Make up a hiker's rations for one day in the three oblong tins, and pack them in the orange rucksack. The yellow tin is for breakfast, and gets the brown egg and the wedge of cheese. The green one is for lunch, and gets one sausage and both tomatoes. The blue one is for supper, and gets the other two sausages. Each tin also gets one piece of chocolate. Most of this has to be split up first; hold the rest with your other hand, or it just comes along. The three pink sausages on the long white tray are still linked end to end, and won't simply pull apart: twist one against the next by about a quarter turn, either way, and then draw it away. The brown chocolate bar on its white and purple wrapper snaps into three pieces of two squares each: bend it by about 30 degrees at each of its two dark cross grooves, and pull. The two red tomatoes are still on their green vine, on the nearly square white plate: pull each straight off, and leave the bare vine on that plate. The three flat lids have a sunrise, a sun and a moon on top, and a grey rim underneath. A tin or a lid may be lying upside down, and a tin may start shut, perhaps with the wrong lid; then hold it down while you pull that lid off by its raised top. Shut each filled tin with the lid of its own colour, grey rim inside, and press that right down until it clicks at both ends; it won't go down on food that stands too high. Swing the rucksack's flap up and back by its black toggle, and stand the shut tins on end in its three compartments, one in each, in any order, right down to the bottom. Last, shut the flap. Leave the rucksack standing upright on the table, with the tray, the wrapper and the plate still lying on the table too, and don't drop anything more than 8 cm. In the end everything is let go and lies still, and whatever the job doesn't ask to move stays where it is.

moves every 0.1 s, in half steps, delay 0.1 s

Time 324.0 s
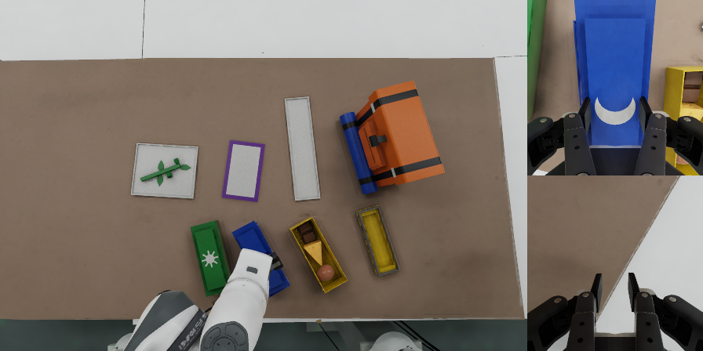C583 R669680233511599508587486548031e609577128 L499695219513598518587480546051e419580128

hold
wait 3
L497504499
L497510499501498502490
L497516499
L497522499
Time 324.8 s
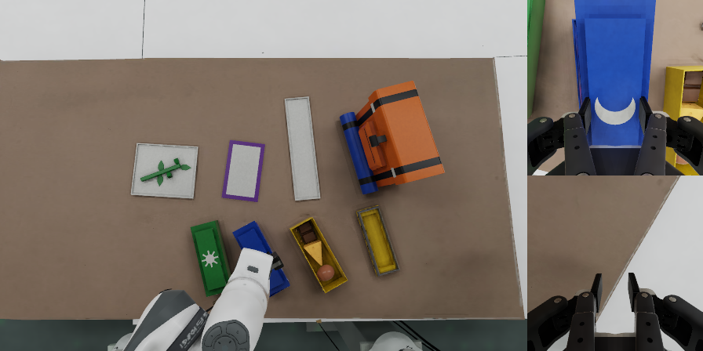C583 R669680233511599508587486548031e609577128 L499696219512598518586481546051e419580129

L497526499
L496530499
L496530499
L495528497
L496522495
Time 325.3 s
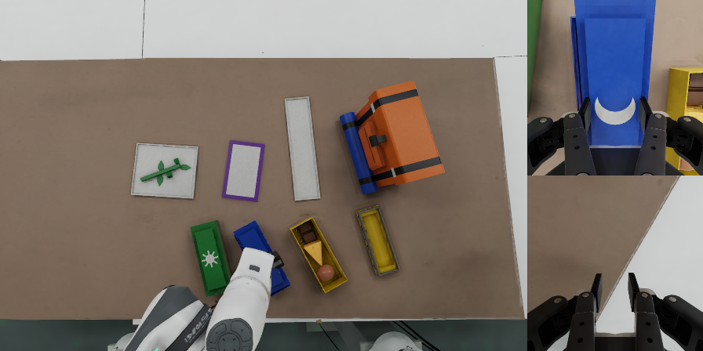C583 R669680233511599508587486548031e609577128 L500699219512598518586481547051e420580132

L498516492
L498512488
L500510485
L499510484
L499510484
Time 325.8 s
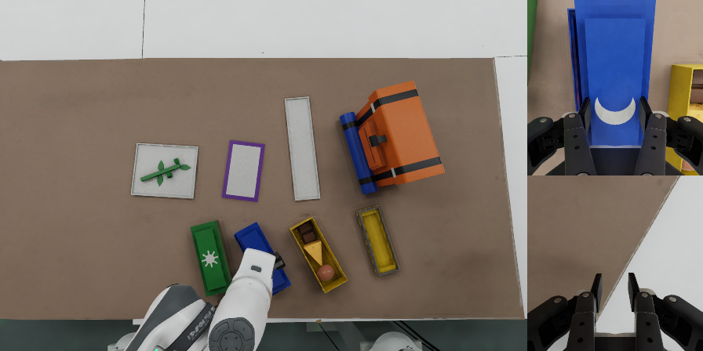C583 R669680233511599508587486548031e609577128 L501700218512598517586481547051e420580134

L497512484497500499490
L494514487495500497490
L493514490490500495490
L493516490487500494490
L492518488487500492490
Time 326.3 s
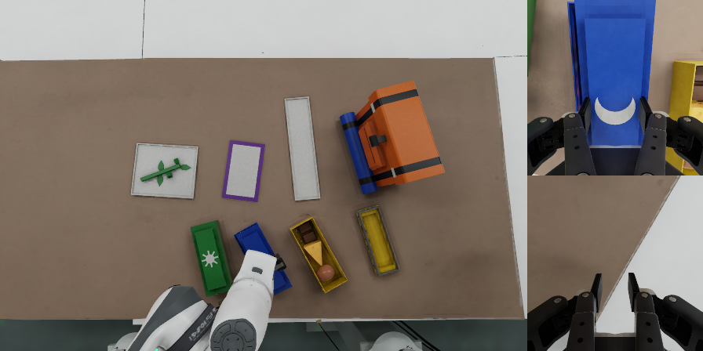C583 R669680233511599508587486548031e609577128 L501701217512598516586481547051e420580134

L495516485487502492490
L494514481487502494490
L491510480491502497490
L489508478492504501490
L489508478491504505490
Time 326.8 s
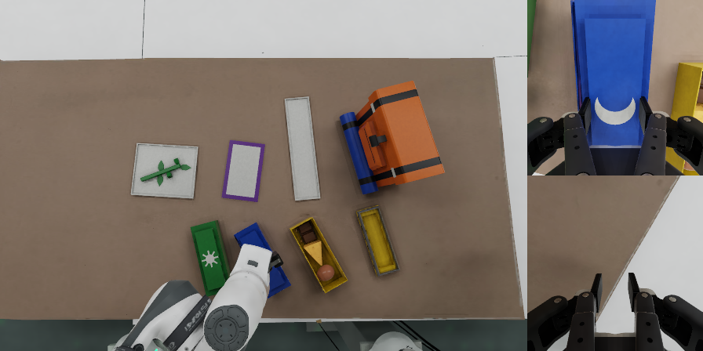C583 R669680233511599508587486548031e609577128 L500703217514598512585482549051e418579137

L489510480489504510490
L490510482485504513490
L494510487484502516490
L499510492484500516490
L501512491482500514490
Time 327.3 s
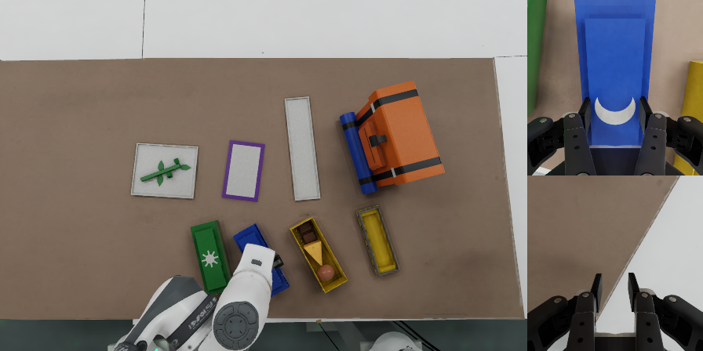C583 R669680233511599508587486548031e609577128 L499703216507599508587489549051e418579140

L501514491482500514490
L498520482482502510490
L497526472483502506490
L493532465484502503490
L488538456485502505490
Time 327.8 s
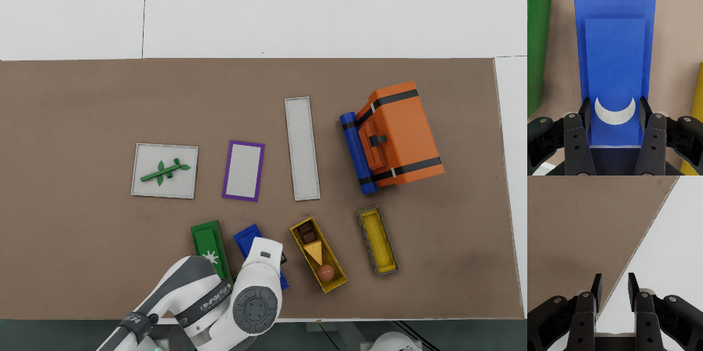C583 R669680233511599508587486548031e609577128 L499705216501600502587498549051e415580152

L486542450485504505490
L482548443485504505490
L477546449485502505490
L473546456487500504490
L465544469487498506490
L458542482489496506490
L456542487489496506490
L455540489489494506490
L465532490491496505490
L478522490493498504490
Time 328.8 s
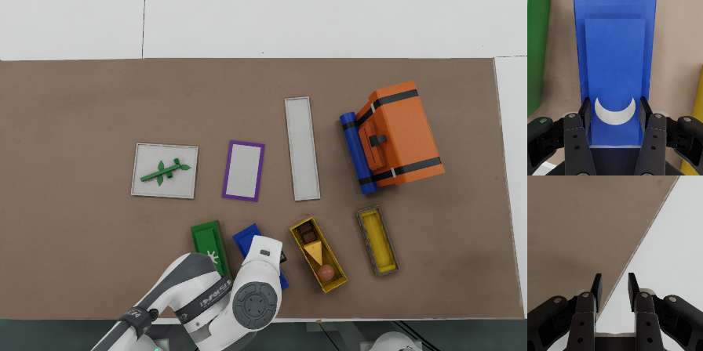C583 R669680233511599508587486548031e609577128 L499705216501600501587499550051e415580153

L491512490497502503490
L503502491
L503502491
L503502491
L503502489
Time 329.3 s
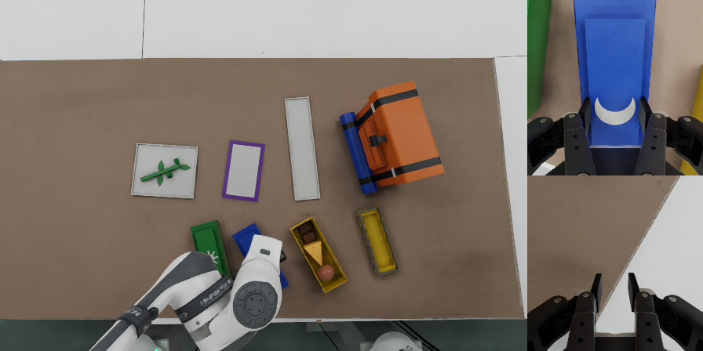C583 R669680233511599508587486548031e609577128 L499705216500600501587499550051e414580154

L503502489
L501502489
L500502487
L501502489
L501502491
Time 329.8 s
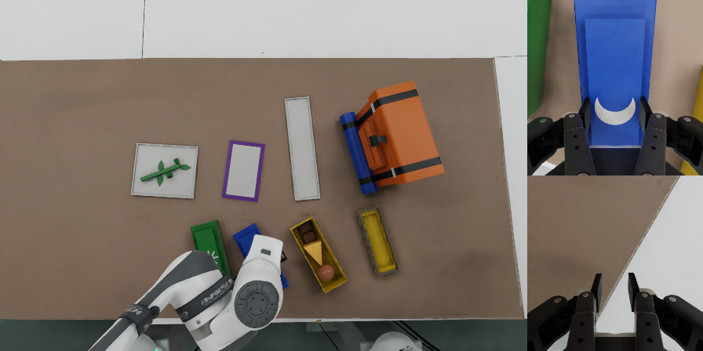C583 R669680233511599508587486548031e609577128 L499705216500600500587500550051e414580155

L500502494
L499502496
hold
hold
hold
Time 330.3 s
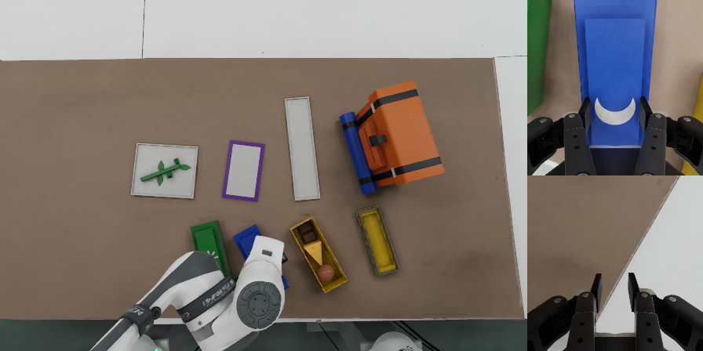C583 R669680233511599508587486548031e609577128 L499705215499600500587501549051e414580155

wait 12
R475504500500502500540 L499502498499500498514
R448508502498504501540 L499502498499500498514
R422514504499504503540 L499500498500500500514
R402518502499504503540 L500498500502502499507
R392520499499506504529 L504492505
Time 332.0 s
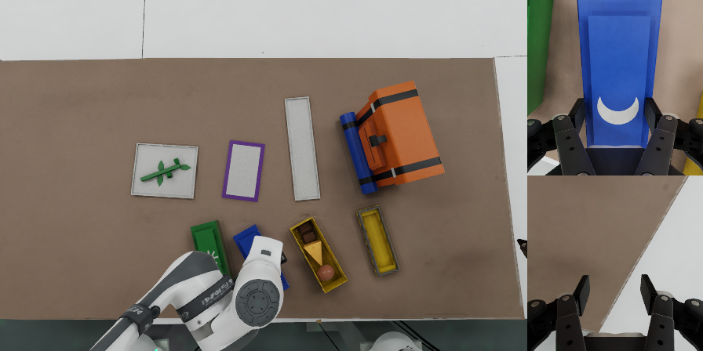C583 R663681235511599506588487546065e608577128 L499706214499600498587501550064e414580155

R418514493501504504516 L504492505
R417514491502504506500 L502482508
R415514490502506506500 L502472508
R400518490502506508500 L501464510506500500500
R411516491502506508500 L498464513509500503500
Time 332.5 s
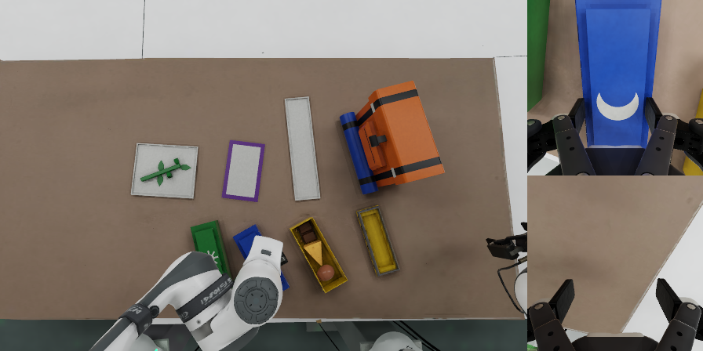C583 R649684236511599504589488543087e607577127 L500705213501600496587501549064e414580154

R407516492503506510500 L492458515510500505500
R405518491503506510500 L490454516511500507500
R396520491501508510500 L490450516511500507500
R413518490503506510500 L490456516513500506500
R411520491501506510500 L490464516512500505500
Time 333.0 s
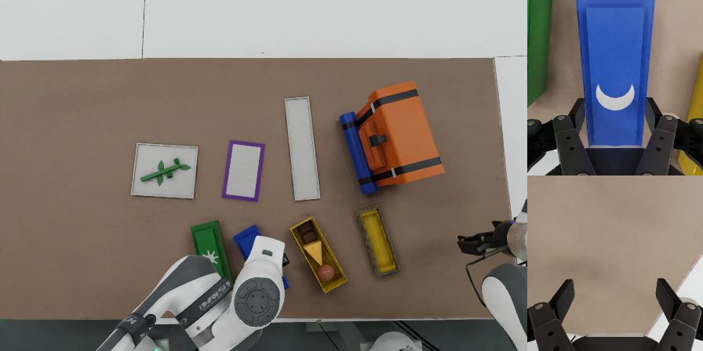C583 R633687237510599503591490540087e606577126 L500701213501600495587501549064e415580151

R409522491501506510500 L490474514510500505500
R399524495501508510500 L490478514510500505500
R418522493502506508500 L489482512509500503500
R417526495502506508500 L492482513509500503500
R415532496501508510500 L491484511508500504500
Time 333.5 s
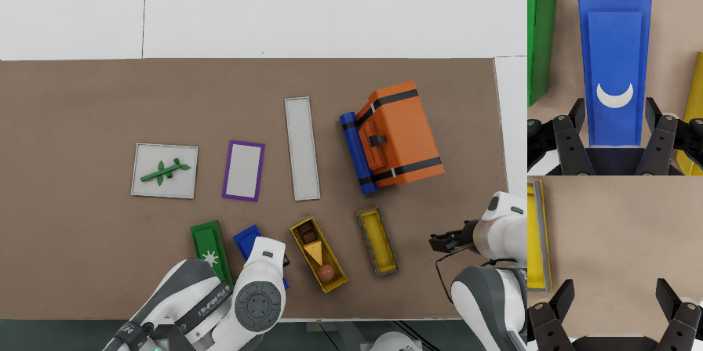C583 R618690237508600502592492538087e605577127 L500699214501600497587501549064e416579147

R403536500501508510500 L492488507508500504500
R421534502501508510500 L495492504
R420542507501508508500
R419550509501508510500
R409556510501508510500 L501506497
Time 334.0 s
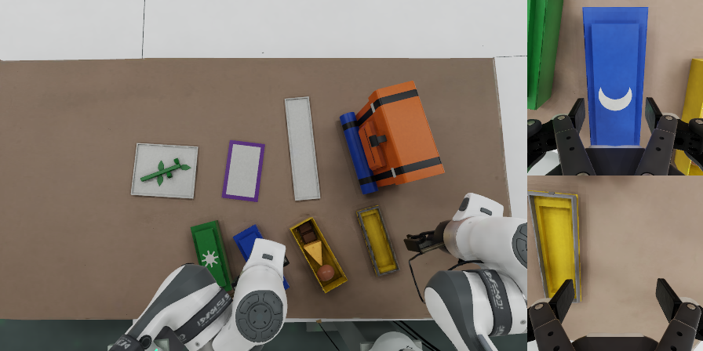C583 R604693236506600501594494534087e604577128 L499696215498600502587501549064e418579143

R425552509501506508500 L501506497
R429558508501508508500 L501506497
R435560508501508508500 L501506497
R437562508499508509500 L501506497
R441560506499506509500 L503506497
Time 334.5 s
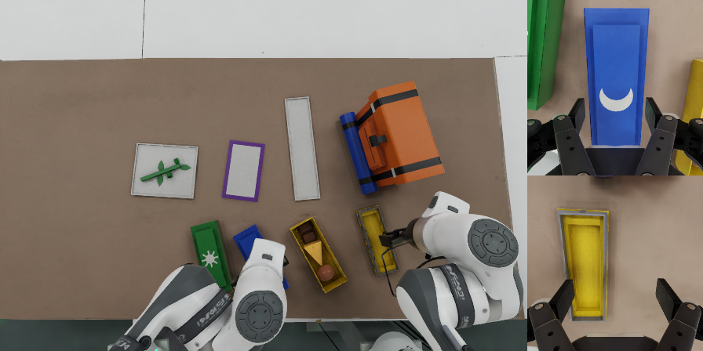C583 R592700238504600501595496531087e603577134 L498697215498600502587501550064e418579143

R454550506501506508500 L505504496
R464544505501506508500 L506504498
R470540505501506508500 L506502498
R474538504501506508500 L504502501
R474536504500504506500 L504502501
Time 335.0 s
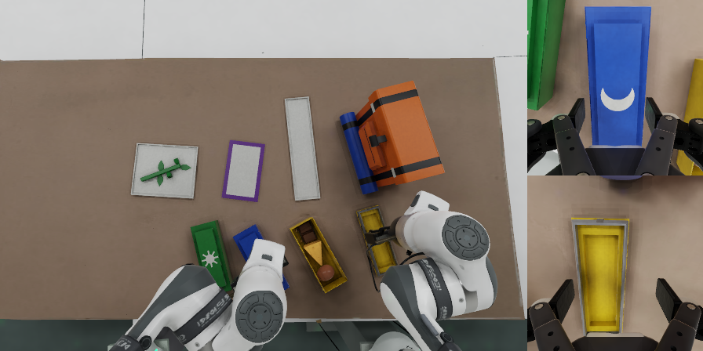C583 R586706238503600500595498530087e602577140 L498697215498600501587501549064e418579143

R474536504502504506500 L504502501
R474534504502504506500 L504500501
R476534504502504506500 L503500501
R480532502500504506500 L503498501
R484528501500504506500
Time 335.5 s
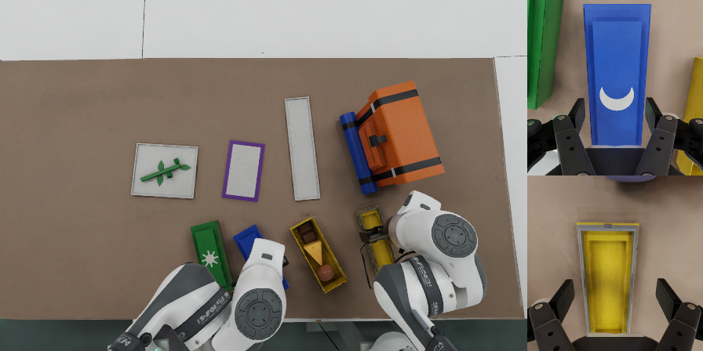C583 R583709238502600500596498529087e601577143 L499698215499600500587501549064e417579144

R486524502500504506500
R486520502502504508500
R487516504502504508500
R486516502502504508500
R488516502502504506500
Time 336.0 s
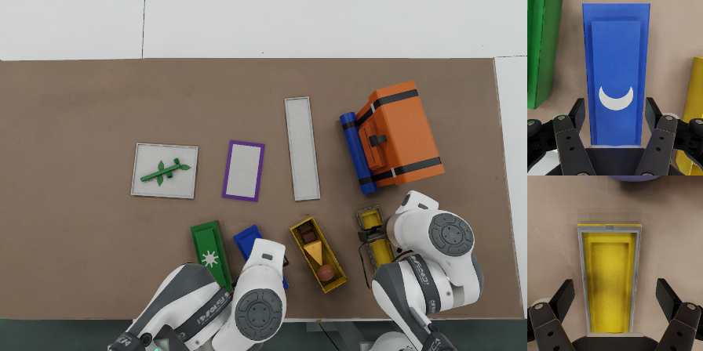C583 R583710238502600500596498529087e601577145 L499697215499600500587501549064e417579144

R492516501
R496512499
R500508500
R504502501
R504498501
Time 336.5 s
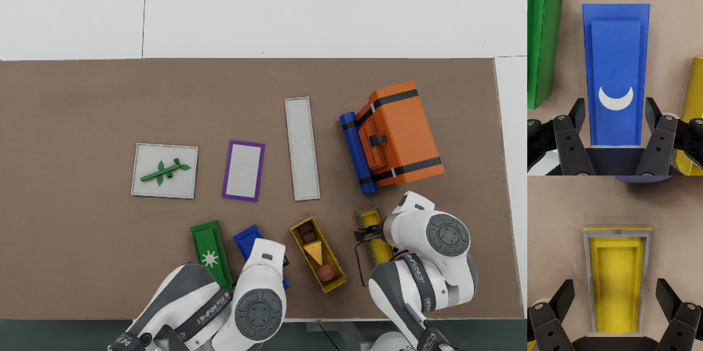C583 R581713238500600500596500527087e600577146 L499697215499600501587501549064e417579144

R504496501
R502496499
hold
hold
hold
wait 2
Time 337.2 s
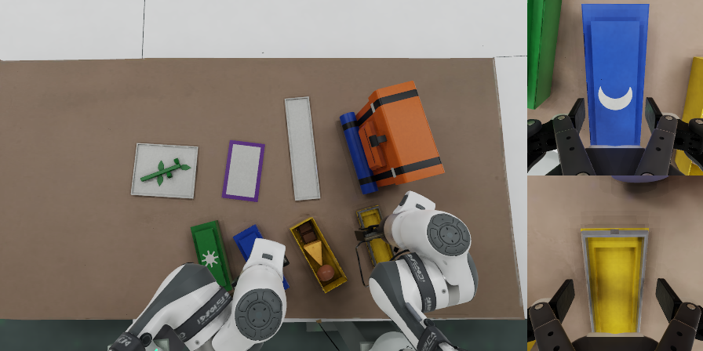C583 R581713239500600500596500527087e600577146 L499697215499600501587500549064e417579144

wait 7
R500504500
R499512498
R499514498500498500500
R499520498
R499526498
R499530498
R500530500
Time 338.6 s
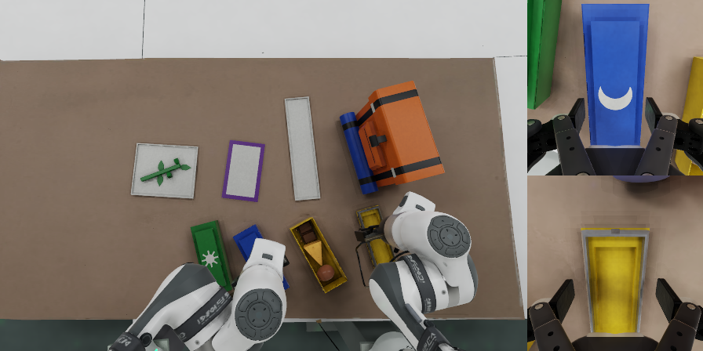C583 R581713238500600501596500528087e600577146 L499697215499600501587500549064e417579144

R498526501
R499524503
R497522505
R497520505
R497520505
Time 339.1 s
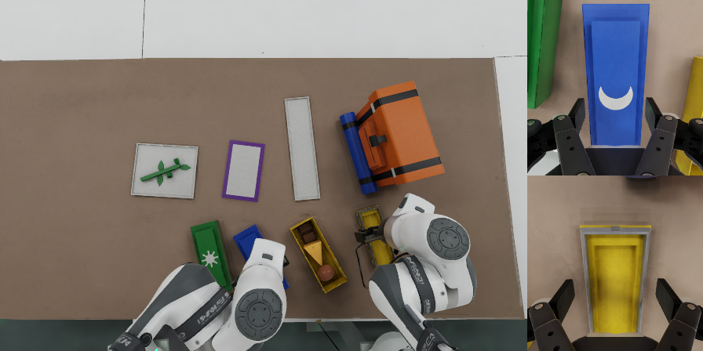C583 R581714238499600501596500528087e600577146 L499697215499600500587501549064e417579144

R497520505
R497514505
R499508504
R499500504
R500494506
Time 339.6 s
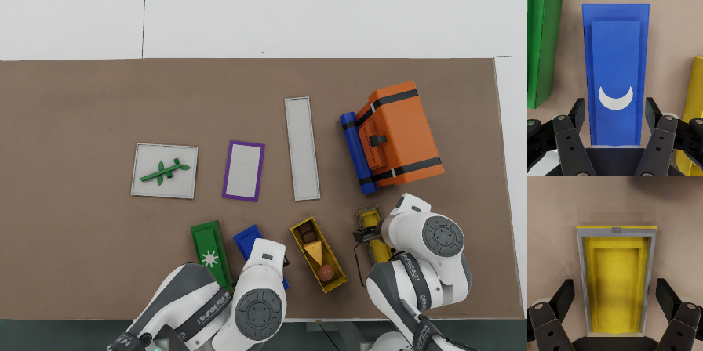C583 R581717238499600500596501528087e600577149 L499697215499600500587501549064e417579144

R500492506
R499494504
hold
hold
R503500495
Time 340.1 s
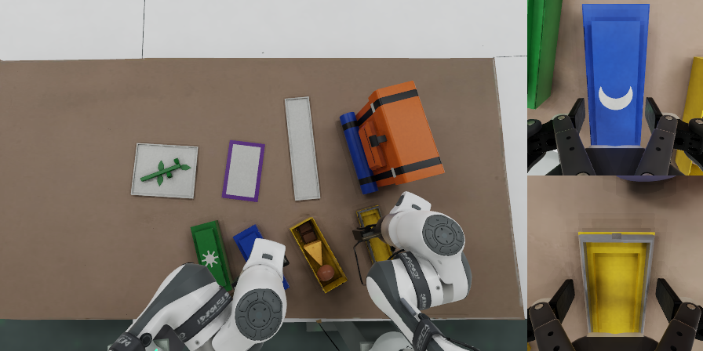C583 R581717239499600501596501528087e599577149 L499697215499600501587501549064e417579144

R503500495
R503500495
R503500497
hold
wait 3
R502498499500500500460 L507494515494496494510
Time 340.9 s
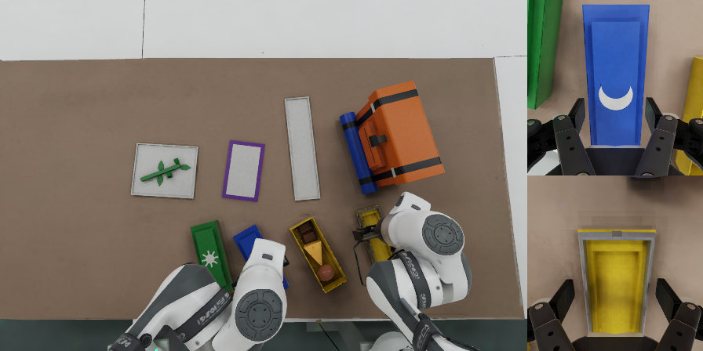C583 R581717238499600500596501528087e599577149 L499697215499600501587501549064e417579144

R500498500500500500460 L516484531487492487510
R500498500500500500460 L527474550479488475509
R500498500500500500460 L537468564469484464500
R500492500500500500460 L542468571463484457500
R501486502500500500460 L540470573457484453500
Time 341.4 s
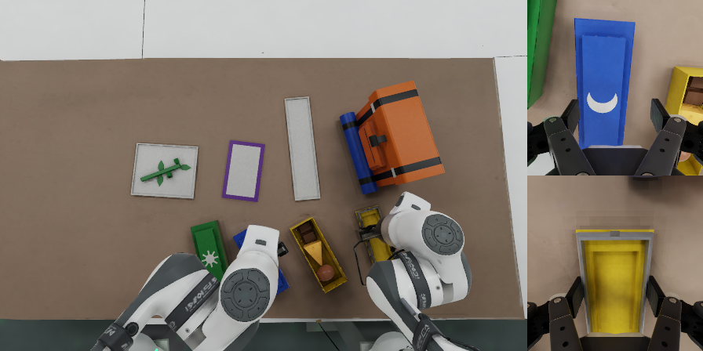C583 R581717238499600500596500528068e599577149 L500692222508600497583495556074e416579147

R501472502500500500460 L540472573457484451500
R500460500 L538472574456484449500
R502458499 L535470575458484448500
R501460497 L533466576458484448500
R498458492506498504490 L530464579459482450500
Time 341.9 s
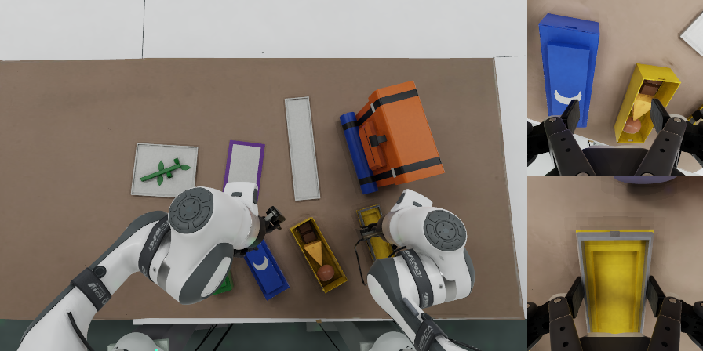C583 R581714239500600499596500528068e600577148 L504685236535592479573487567074e409582163

R492456488509496508490 L526462580461482450500
R478436484516492516490 L523462579461482450500
R463418476522488522490 L519464578463484451500
R463426470520488523490 L516474562470488459500
R455420470524486528490 L513474561471488461500
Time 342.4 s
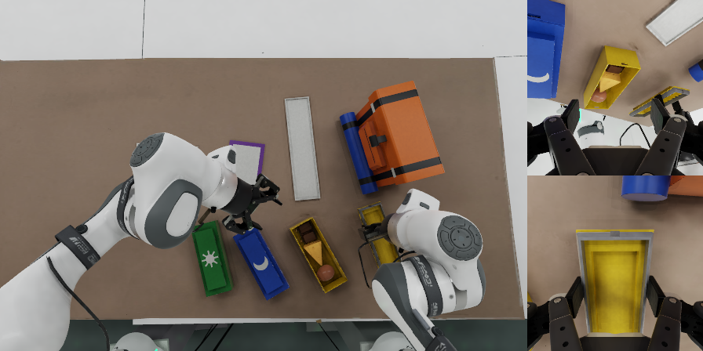C583 R579705241496600505594503533068e601577141 L506677249559574468561484577074e400588177

R450420474527484531490 L512472563470486459500
R453430479526486529490 L510474556474488464500
R448430489529486533490 L506472563471486463500
R442428496530484534490 L503470568470486459500
R448440496527486531490 L503476562473486462500
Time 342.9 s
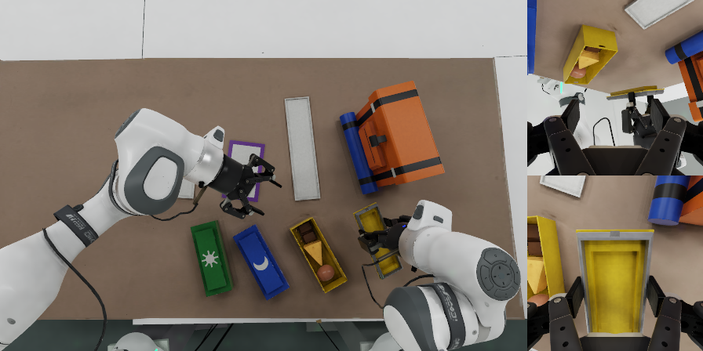C583 R571692240481597517590511543068e606578126 L507671258573558464552486584074e394594187

R444436501527486531490 L499476568473486461500
R439434507530484534490 L497474570470484459500
R446442507527488531490 L497476564473486462500
R444440510527486533490 L494474567473486461500
R441438513530486534490 L494472571470484459500
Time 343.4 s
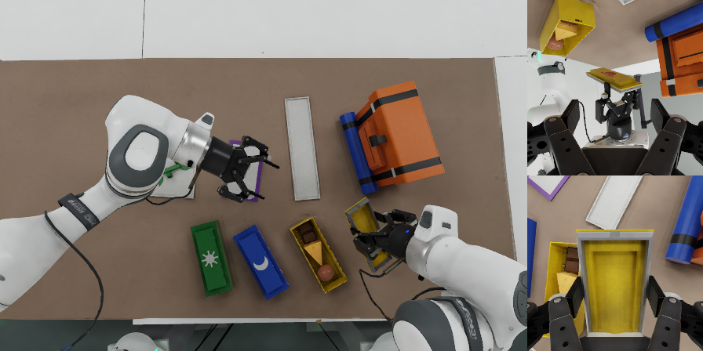C583 R561681244463589528582517555068e613579122 L507665267585539464543489590074e389601194

R449444510525488532490 L494476565474486464500
R445442513525486532490 L490474573473484462500
R440438517527484533490 L489468577471484461500
R447442517524488530490 L489472571474486464500
R443438525525486532490 L487472569474486466500
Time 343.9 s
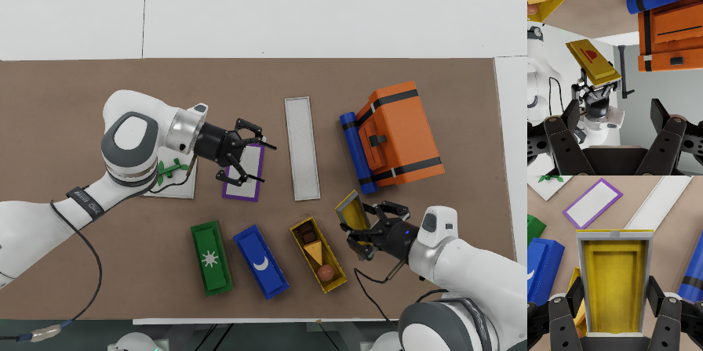C583 R551672249447577536572519567068e621580124 L506659277593519468534493594074e385609200

R438436530526486534490 L487472569475486468500
R448442527523488532490 L490476560477488474500
R445442532523488532490 L491486545481492481500
R442442535526486534490 L493494532485494486500
R449448531522488531490 L495500525486496490500
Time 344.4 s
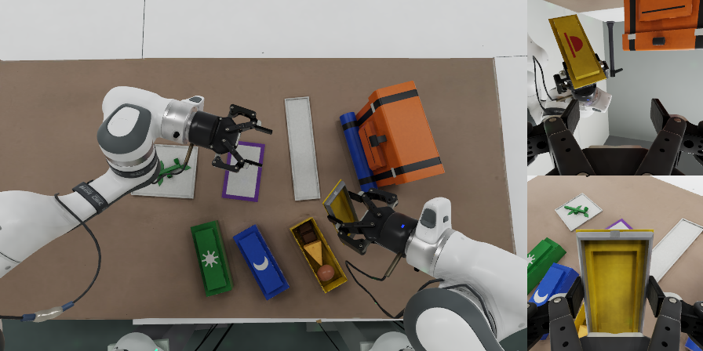C583 R541663255432561540561519577068e630581134 L505654284596506471529496596074e383614204

R445446532523486532490e564530582 L497502522486496490500
R442446535524486534490e567538592 L497504522487496492500
R452452532521488531490 L497506522489496491500
R449452537519488532490 L498508520489496491500
R444454541519488534490 L499508515491496492500
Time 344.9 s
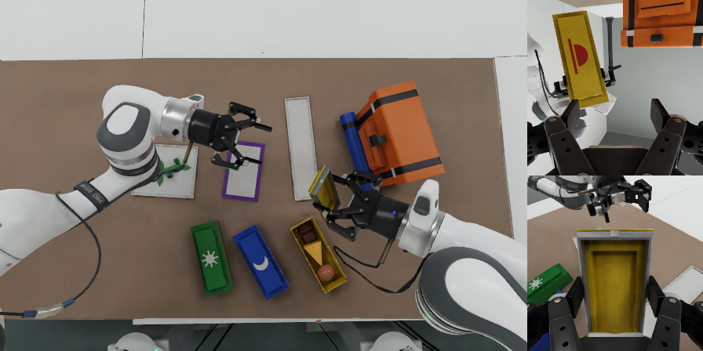C583 R530654263419543539549514586068e637585149 L505653286596503472528499596074e383616205

R450460535517490532490 L499506509494496496500
R446464541517488534490 L497502505
R443466544520486536490 L498498501
R449472537517486532490
R448478542513486534490 L499500496
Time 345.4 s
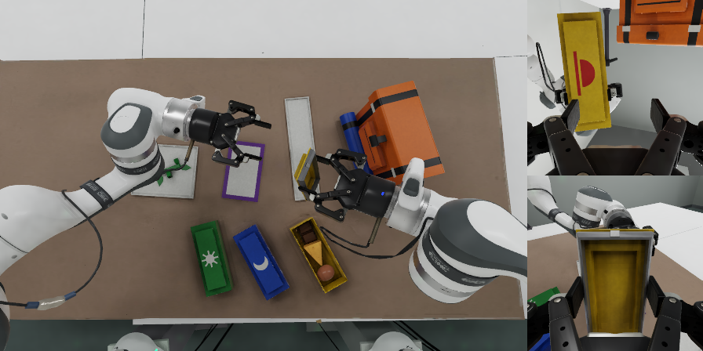C583 R521647272410525536538505592068e642592165 L505654288596498473527501596074e381620207

R450486541510488530490 L500502494
R453490543509490529490 L498504494
R455492537508492525490 L498504494
R460496532505494522490 L500504494
R466500526502496520490 L498504494
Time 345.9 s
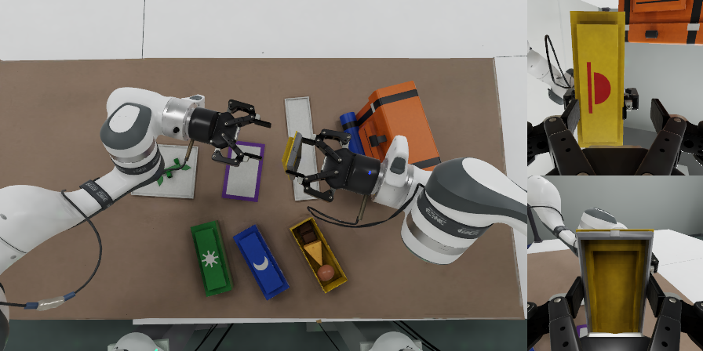C583 R513644280405510530530499595068e643600179 L505654288596498474526501596074e381620207

R471502522499496517490 L498506494
R475504519499498515490 L498506494
R476506516499498515490 L497506497
R477508514498498513490 L497504499
R477508514498496513490
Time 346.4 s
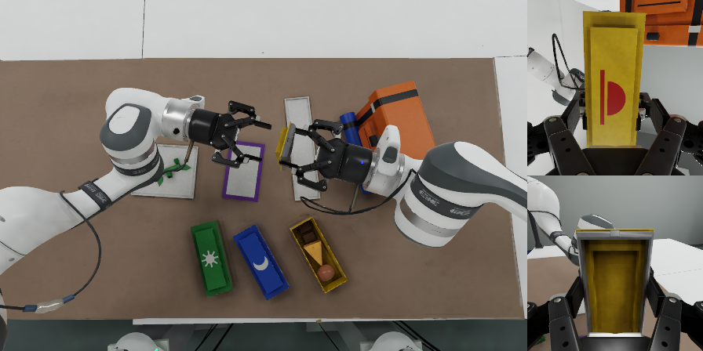C583 R510644285404505528528498596068e642603184 L505654287596500473527501596074e381618206

R478508511498496513490
R481508506497498511490
R484510501499498509490
R485510499496498508490
R487510498496498508490
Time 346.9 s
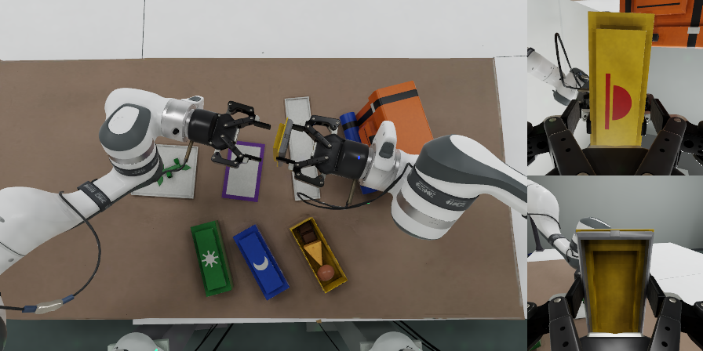C583 R509643286404502527527497596068e642605187 L504654287596500474526501596074e381618206

R487510498496498508490
R489508499496500508490
R492506502498500507490
R499504504
R502502506
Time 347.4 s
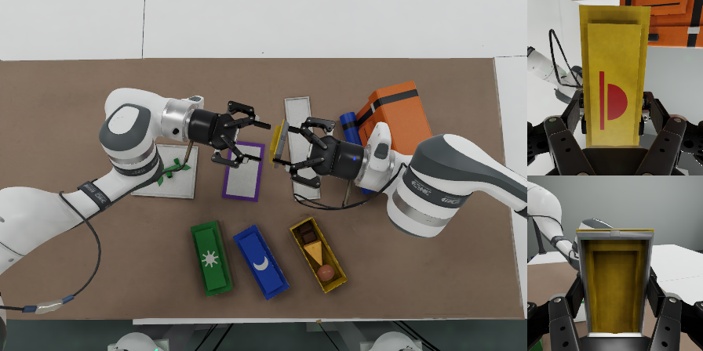C583 R507645286403500526526499597068e643608189 L504654287596500474526501596074e381618206

R503500503
hold
hold
R499496496
R499498496
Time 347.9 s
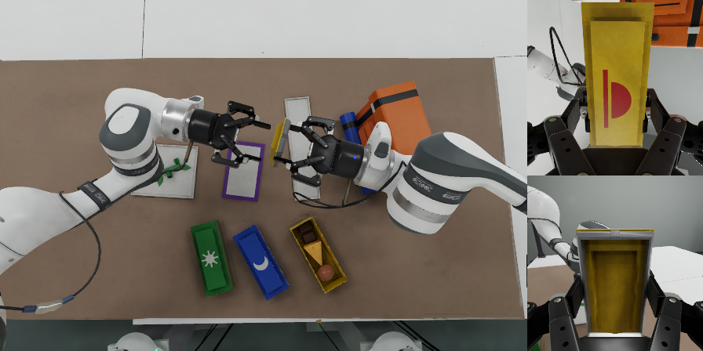C583 R507645287404498526526500596068e644611191 L504654287596500474526501596074e381618206

R499498496
hold
hold
hold
hold
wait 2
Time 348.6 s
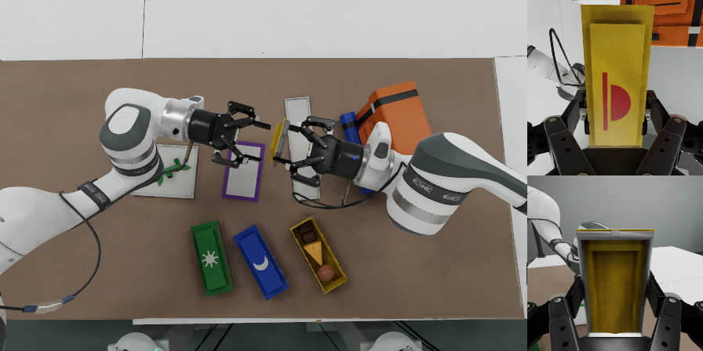C583 R507644287404498526526500596068e644611191 L504654287596500473527501596074e381618206

hold
hold
R502502499
R504502499
R504502499
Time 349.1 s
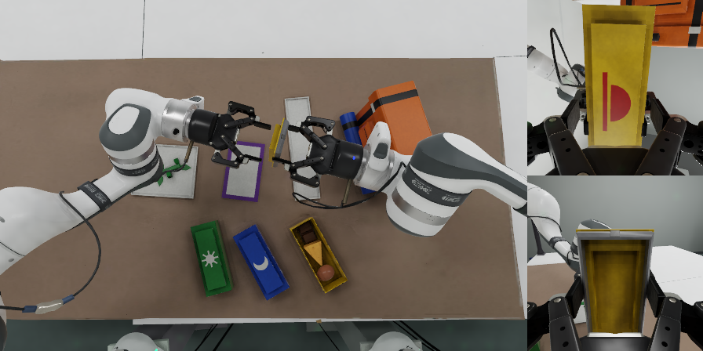C583 R507644286404499526526498596068e643609190 L505654287596500473527501596074e381618206

R504502499
hold
hold
R499502496 L506500500502500499500
R499502496 L512500498504500499500
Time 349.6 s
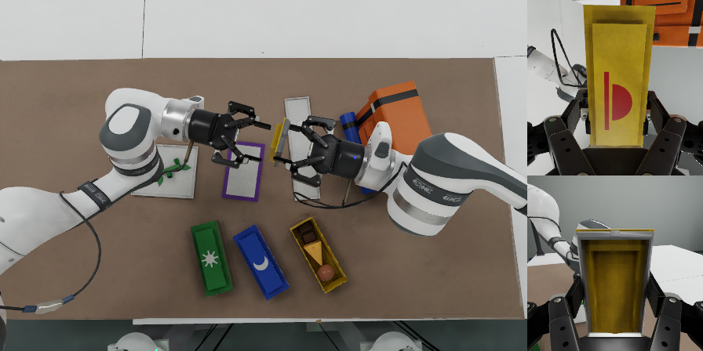C583 R507644287404499527527499596068e643609190 L505654287596500473527501596074e382618206

L513498500
L516498499
L517500501
L518500503502498499500
L514500504
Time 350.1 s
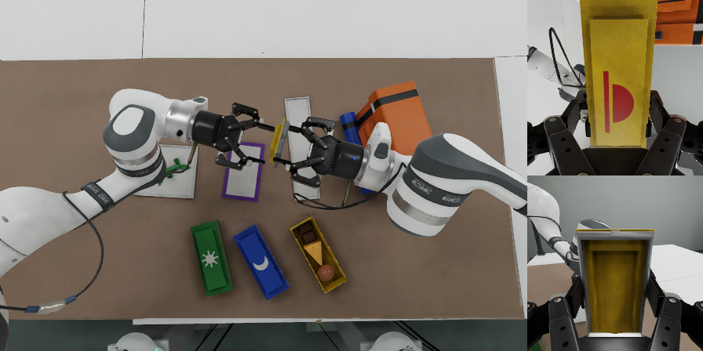C583 R507645286404499527527499596068e643609190 L507654286596500472528499596074e382618206

L509500508
L505500509
L503500510
L503500510
L502500508
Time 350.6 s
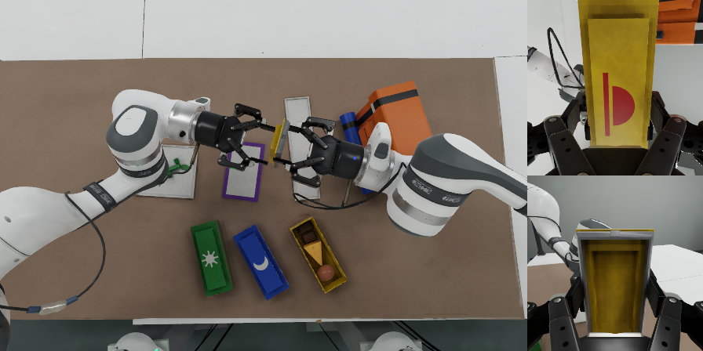C583 R507645286404499526526500596068e643609190 L508654285596500472528499596074e383618206

L502500508
L503500503
hold
hold
L500498500499500498460
